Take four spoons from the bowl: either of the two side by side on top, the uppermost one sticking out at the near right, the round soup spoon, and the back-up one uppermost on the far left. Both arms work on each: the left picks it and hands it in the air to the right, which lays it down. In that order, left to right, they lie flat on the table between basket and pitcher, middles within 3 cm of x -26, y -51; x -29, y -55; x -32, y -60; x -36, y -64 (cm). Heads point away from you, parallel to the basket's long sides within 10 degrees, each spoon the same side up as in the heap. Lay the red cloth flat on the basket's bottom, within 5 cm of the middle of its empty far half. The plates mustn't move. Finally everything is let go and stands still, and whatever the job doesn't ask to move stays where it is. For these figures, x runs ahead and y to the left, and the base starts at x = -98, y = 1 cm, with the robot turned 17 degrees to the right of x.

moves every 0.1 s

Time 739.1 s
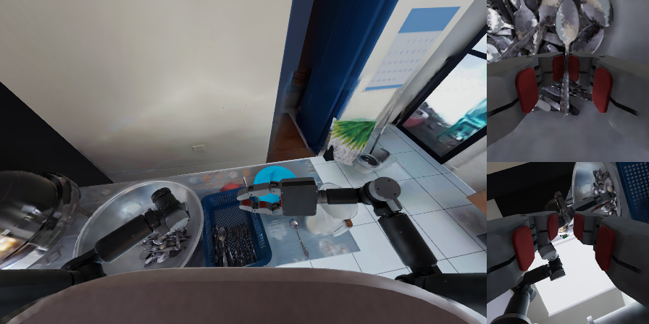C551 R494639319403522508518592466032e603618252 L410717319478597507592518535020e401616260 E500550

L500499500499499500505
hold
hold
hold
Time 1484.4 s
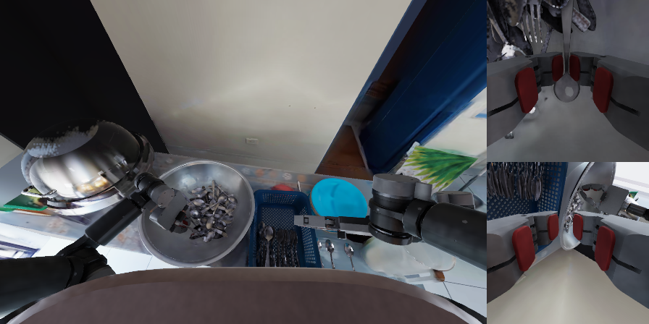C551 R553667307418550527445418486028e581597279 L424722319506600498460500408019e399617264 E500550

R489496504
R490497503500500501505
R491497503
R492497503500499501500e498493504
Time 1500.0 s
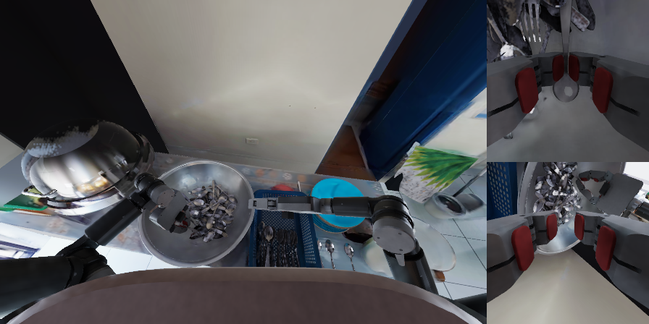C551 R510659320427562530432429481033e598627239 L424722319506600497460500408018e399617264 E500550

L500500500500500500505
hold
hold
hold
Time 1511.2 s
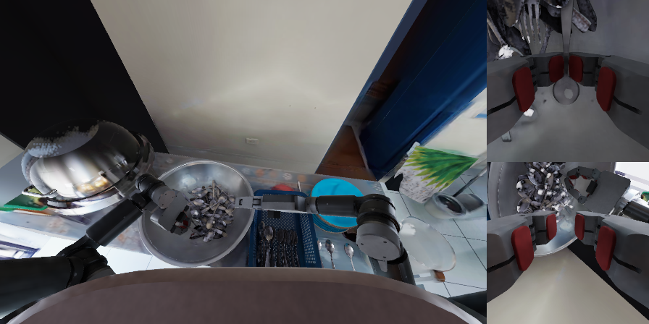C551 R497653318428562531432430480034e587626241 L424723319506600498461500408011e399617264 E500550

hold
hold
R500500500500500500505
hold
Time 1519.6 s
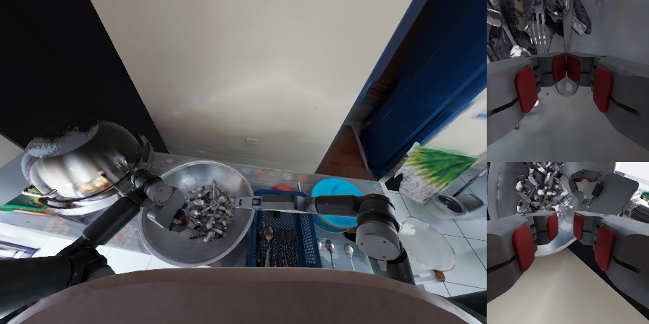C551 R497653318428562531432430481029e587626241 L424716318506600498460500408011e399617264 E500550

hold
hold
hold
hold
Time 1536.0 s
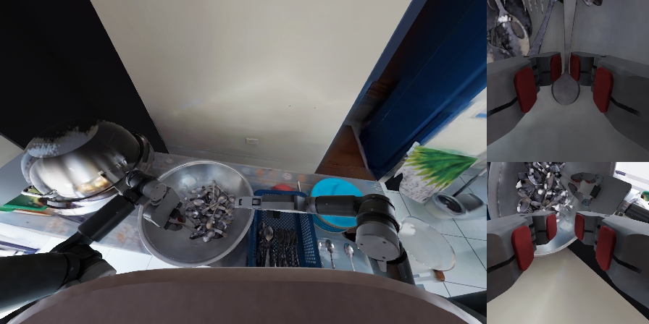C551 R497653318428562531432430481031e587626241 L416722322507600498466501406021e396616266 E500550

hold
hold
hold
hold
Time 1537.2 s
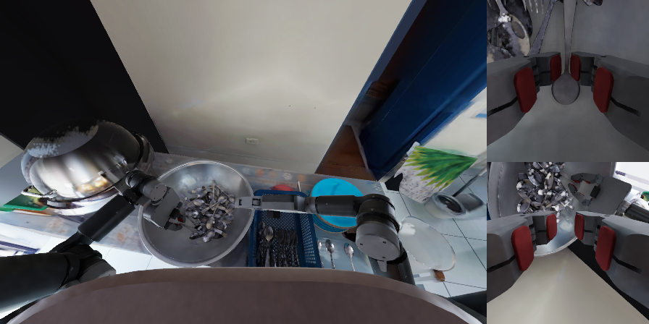C551 R497653318428562531432430481033e587626241 L416722322507600498466501406022e395616266 E500550

hold
hold
hold
R500500500500500500505
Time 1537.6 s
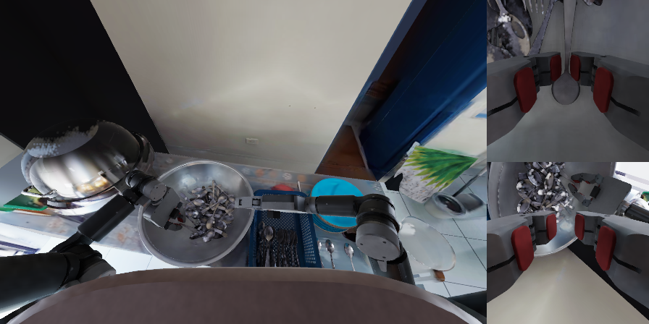C551 R497653318428562531432430481034e587626241 L416722322507600498466501406022e395616266 E500550

hold
hold
R500501500500500500505
hold
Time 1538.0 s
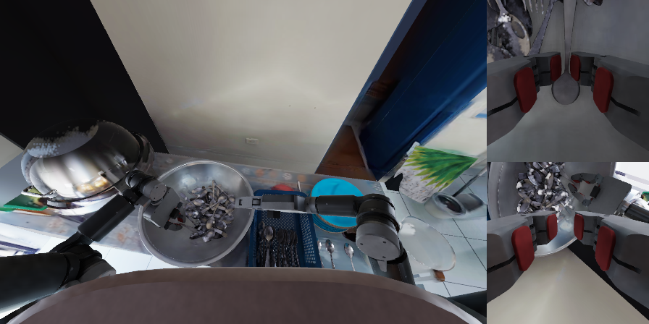C551 R497653318428562531432430480030e587626241 L416722322507600498466501406022e395616266 E500550

hold
R500500500500500500506
hold
hold
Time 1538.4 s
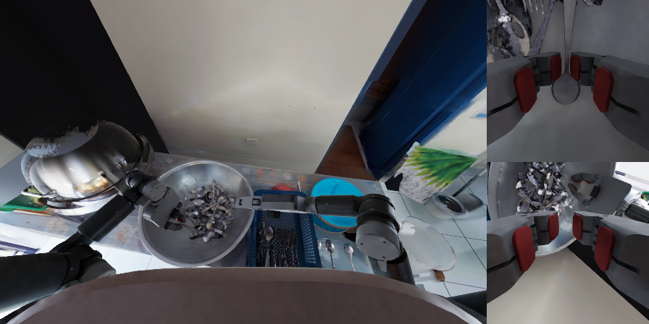C551 R497653318428562531432430480027e587626241 L416722322507600498466501406022e395616266 E500550

R500500500500500500506
hold
hold
hold
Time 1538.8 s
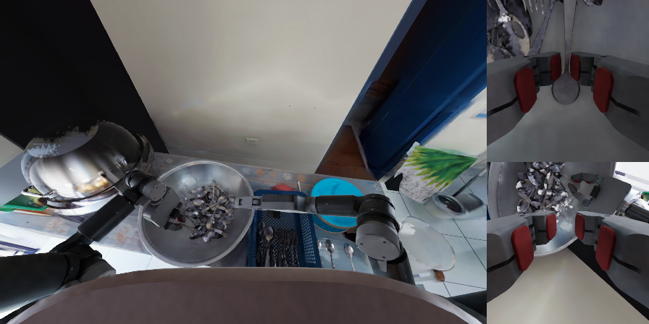C551 R497653318428562531432430480035e587626241 L416722322507600498466501406022e395616266 E500550

hold
hold
hold
hold
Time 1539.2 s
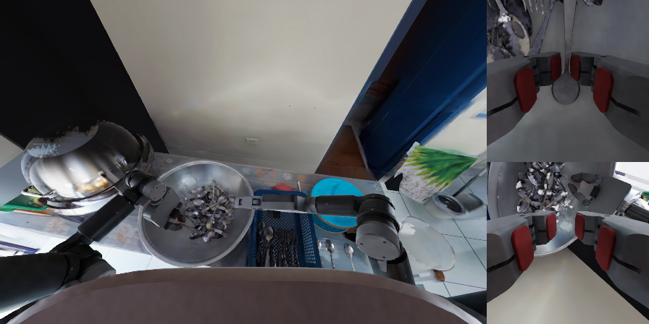C551 R497653318428562531432430480035e587626241 L416722322507600498466501406022e395616266 E500550

hold
hold
hold
hold
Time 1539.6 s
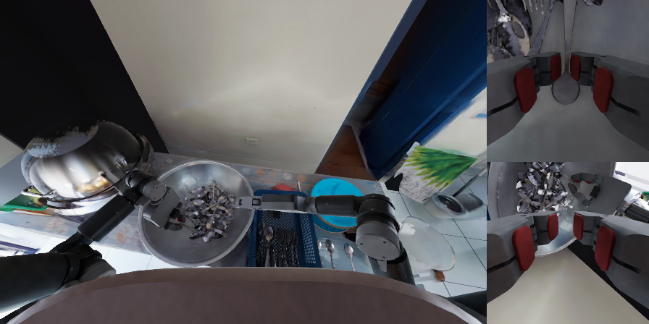C551 R497653318428562531432430480031e587626241 L416722322507600498466501406022e395616266 E500550

hold
hold
hold
L500499500
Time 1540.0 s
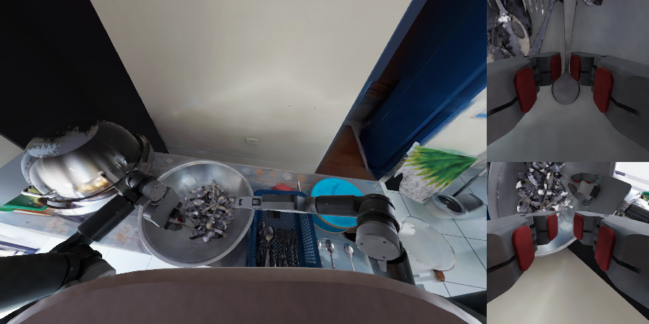C551 R497653318428562531432430480033e587626241 L416722322507600498465501406021e395616266 E500550

R500501500500500500505 L500498500
L499499501
L498500501
R501500500500500500506
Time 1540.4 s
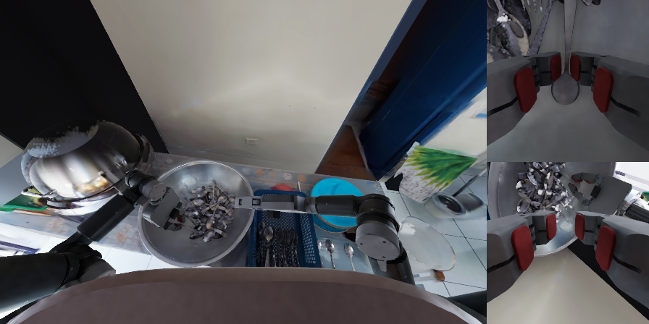C551 R497653318428562531432430480035e587626241 L416722322507600498465500406021e395616266 E500550

hold
hold
L501499500
hold
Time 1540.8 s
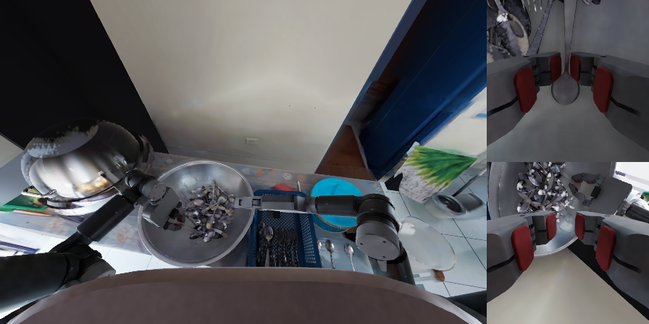C551 R497653318428562531432430480032e587626241 L416722322507600498465500406021e395616266 E500550

hold
hold
hold
hold
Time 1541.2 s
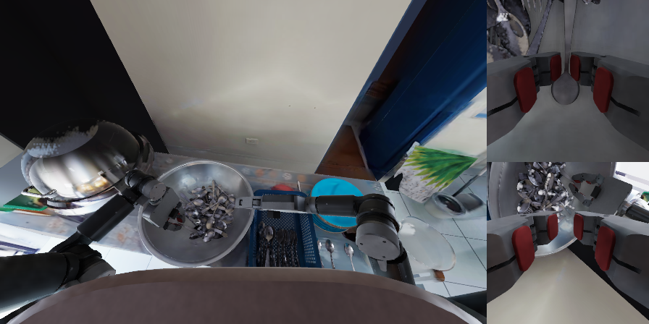C551 R497653318428562531432430481030e587626241 L416722322507600498465500406021e395616266 E500550

hold
hold
hold
hold
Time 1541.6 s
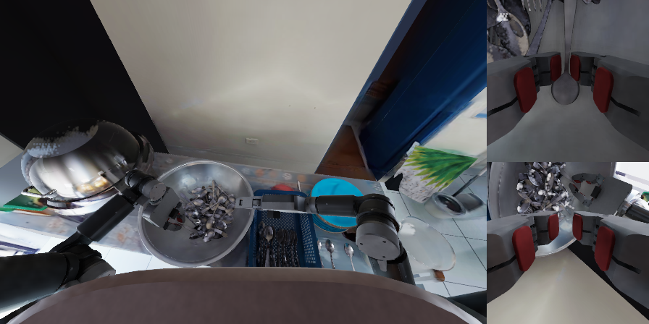C551 R497653318428562531432430481027e587626241 L416722322507600498465500406021e395616266 E500550

R500500500500500500507
hold
hold
R500500500500500500506
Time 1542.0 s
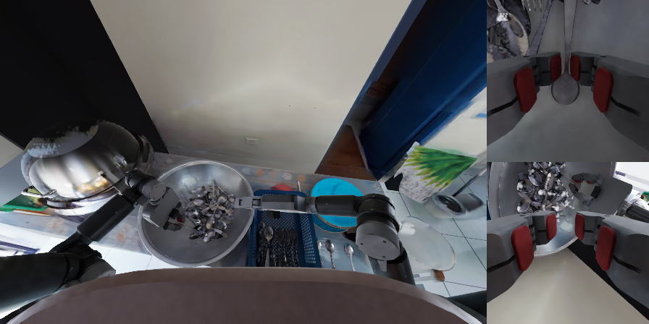C551 R497653318428562531432430480034e587626241 L416722322507600498465500406021e395616266 E500550

hold
hold
R500500500500500500505
hold
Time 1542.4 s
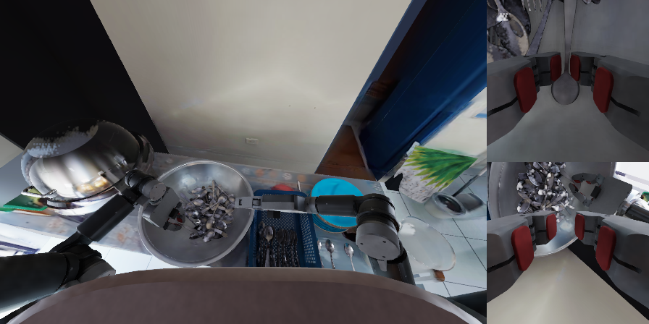C551 R497653318428562531432430480031e587626241 L416722322507600498465500406021e395616266 E500550

hold
hold
R500500500500500500505
hold
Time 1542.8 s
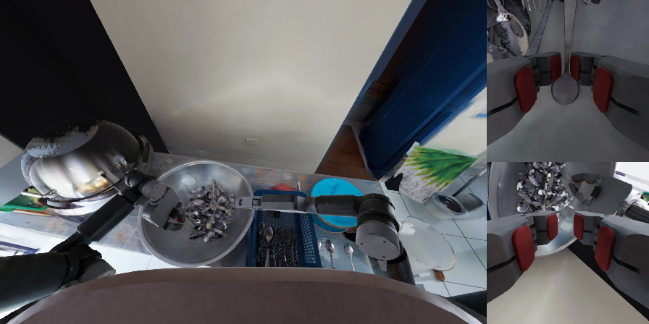C551 R497653318428562531432430480029e587626241 L416722322507600498465500406021e395616266 E500550

hold
R500500500500501500505
hold
hold
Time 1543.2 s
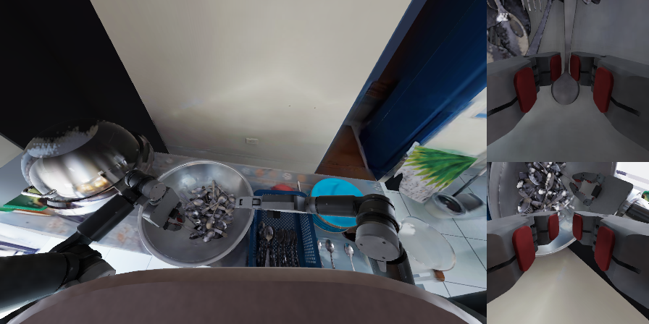C551 R497653318428562531431430481030e587626241 L416722322507600498465500406021e395616266 E500550

R500501500500500500505
hold
hold
hold
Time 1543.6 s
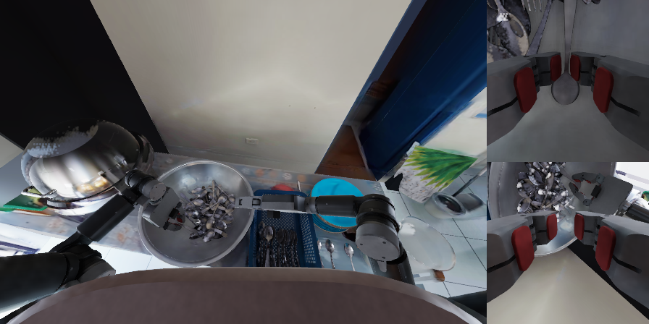C551 R497653318428562531431430481032e587626241 L416722322507600498465500406021e395616266 E500550

hold
hold
hold
R500500500500500500506
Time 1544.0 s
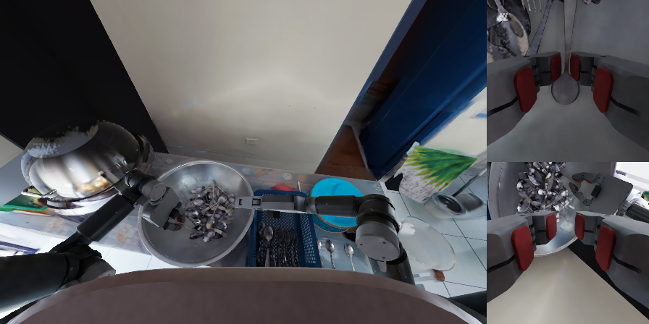C551 R497653318428562531431430481033e587626241 L416722322507600498465500406021e395616266 E500550

hold
hold
R501500500500500500507
hold
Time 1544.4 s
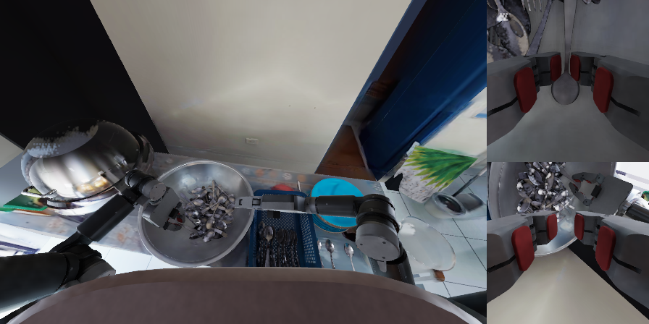C551 R497653318428562531431430481029e587626241 L416722322507600498465500406021e395616266 E500550

hold
R500500500500500500507
hold
hold
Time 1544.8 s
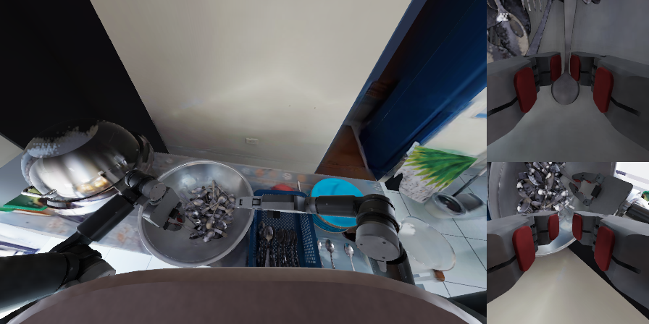C551 R497653318428562531431430481026e587626241 L416722322507600498465500406021e395616266 E500550

R500500500500500500506
hold
hold
R500501500500500500506
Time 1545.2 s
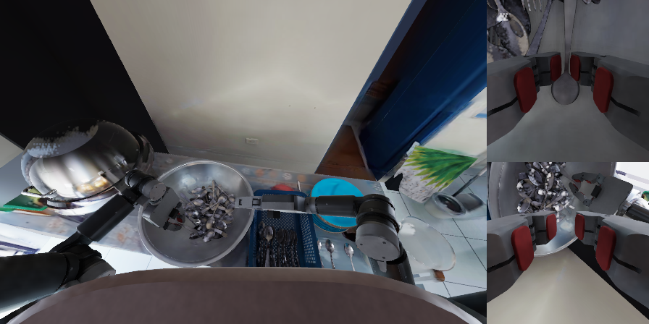C551 R497653318428562531432430481034e587626241 L416722322507600498465500406021e395616266 E500550

hold
hold
R500500500500500500505 L501500500
L502500499
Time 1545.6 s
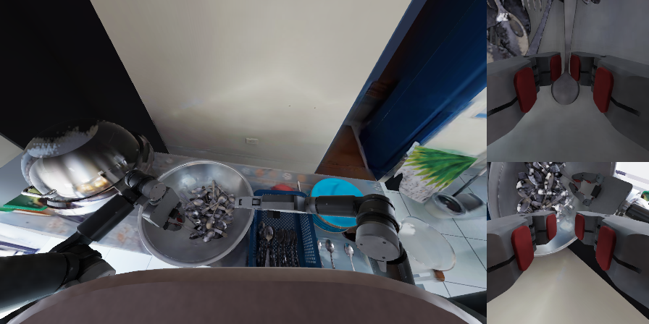C551 R497653318428562531432430481034e587626241 L416722322506600498465500406021e395616266 E500550

L502500499500500500496
hold
L501501500
hold
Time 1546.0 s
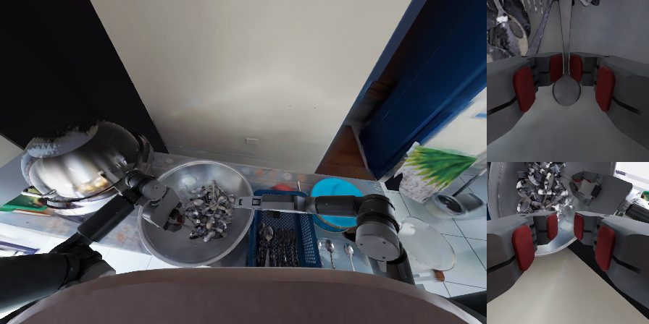C551 R497653318428562531432430481029e587626241 L416722321507600498465500406016e395616265 E500550

L500501501500500500496
R500500500500500500506
L501501500500500500507
hold
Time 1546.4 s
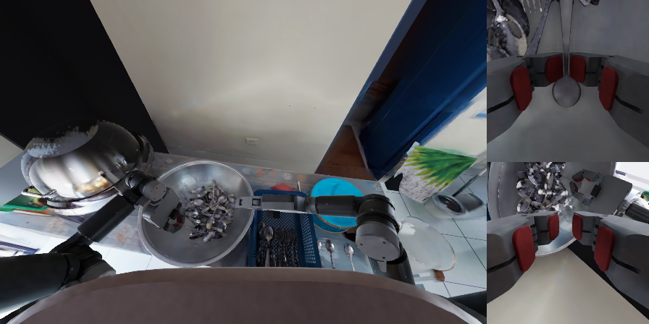C551 R497653318428562531432430481030e587626241 L416722321506600498465500406010e395616265 E500550

R500500500500500500507 L500500500500500500505
hold
L500500500500500500505
R501500501500500500508
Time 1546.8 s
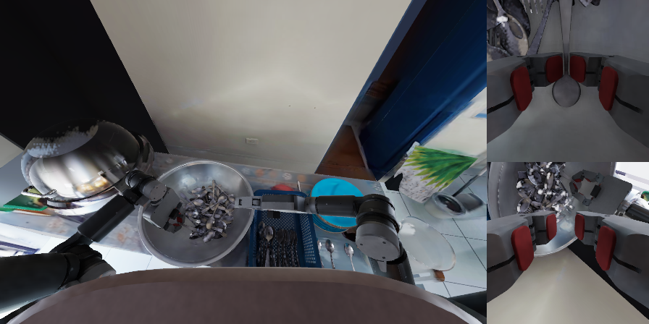C551 R497653318428562531432430481034e587626241 L416722321506600498465500406009e396616265 E500550

L500501500500500500505
hold
R500500500500500500505
hold
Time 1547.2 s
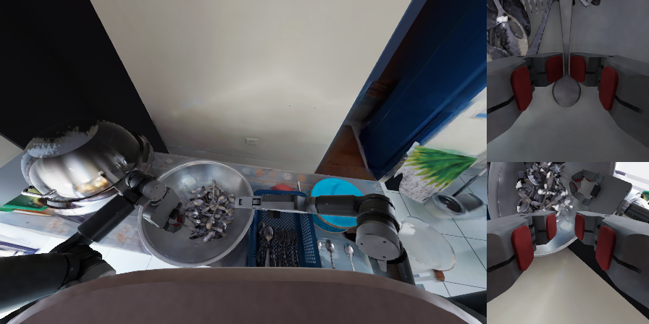C551 R497653318428562531432430481034e587626241 L416722321507600498465500406009e396616265 E500550

hold
hold
R500500500500500500505
hold
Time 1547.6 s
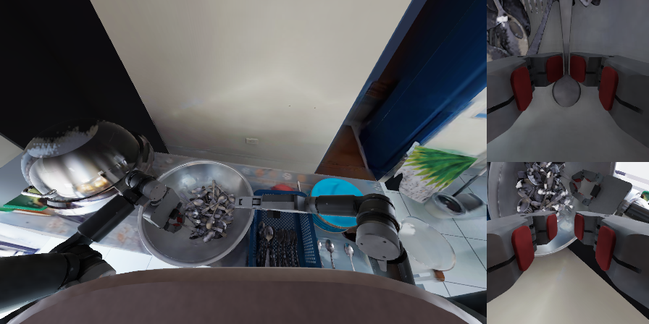C551 R497653318428562531432430481032e587626241 L416722321507600498465500406009e396616265 E500550

hold
R500500500500500500507
hold
hold
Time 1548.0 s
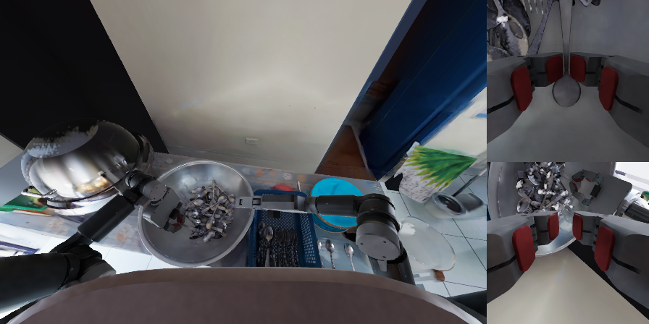C551 R497653318428562531432430481027e587626241 L416722321507600498465500406009e396616265 E500550

R500501500500500500507
hold
hold
R500500500500500500506
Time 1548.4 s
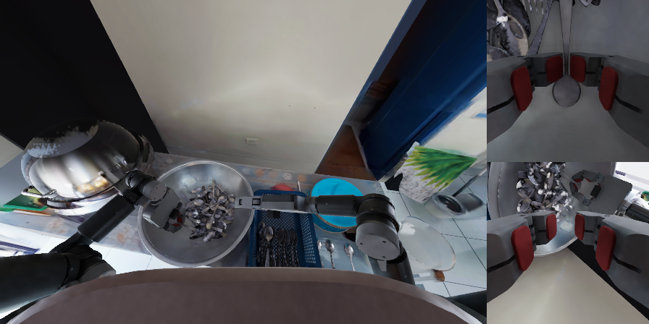C551 R497653318428562531432430481034e587626241 L416722321507600498465500406009e396616265 E500550

hold
hold
hold
hold
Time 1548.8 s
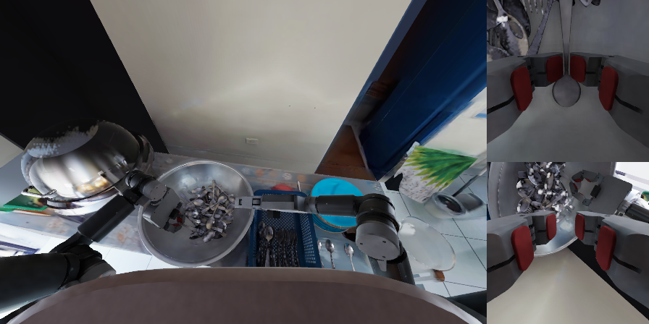C551 R497653318428562531432430481032e587626241 L416722321507600498465500406009e396616265 E500550

hold
hold
R500500500500500500505
hold
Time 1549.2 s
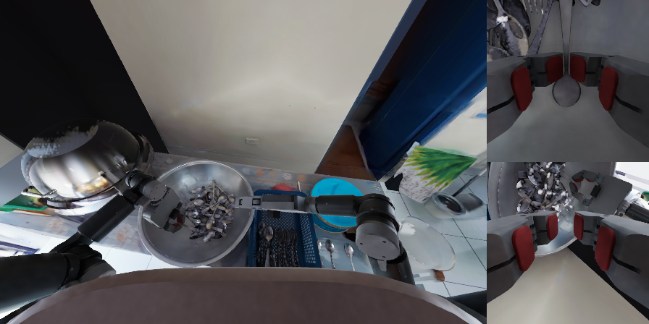C551 R497653318428562531432430481029e587626241 L416722321507600498465500406009e396616265 E500550

hold
R500500500500500500505
hold
hold
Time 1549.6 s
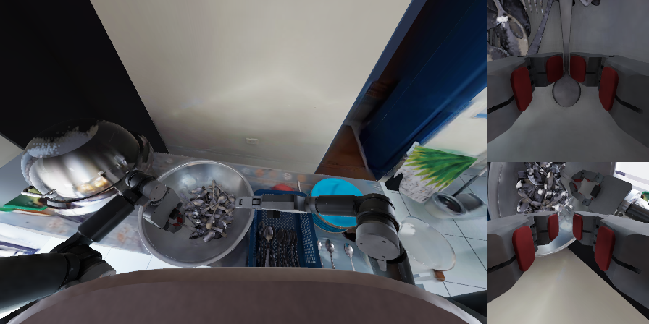C551 R497653318428562531432430481031e587626241 L416722321507600498465500406009e396616265 E500550

R501500500500500500505
hold
hold
hold
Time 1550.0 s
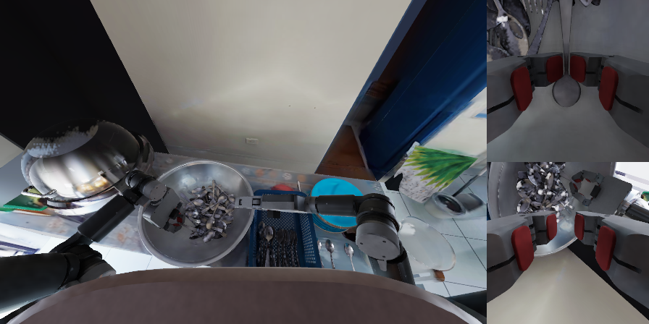C551 R497653318428562531432430481034e587626241 L416722321507600498465500406009e396616265 E500550

hold
hold
hold
R500501500500500500505
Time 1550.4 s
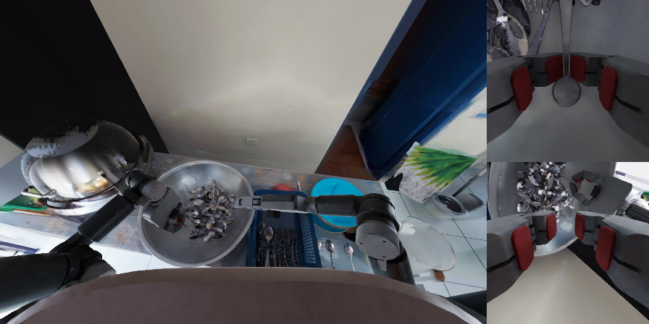C551 R497653318428562531432430481032e587626241 L416722321507600498465500406009e396616265 E500550

hold
hold
R500500500500500500506
hold
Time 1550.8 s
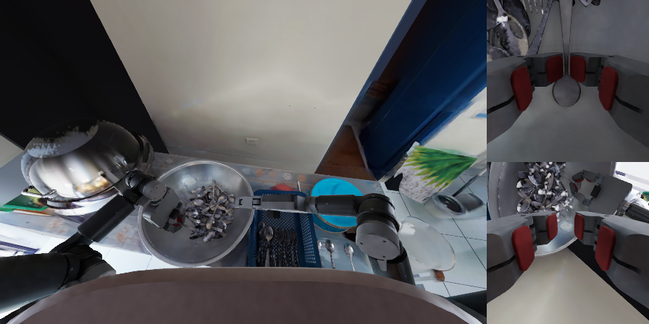C551 R497653318428562531432430481029e587626241 L416722321507600498465500406009e396616265 E500550

hold
R500500500500500500507
hold
hold
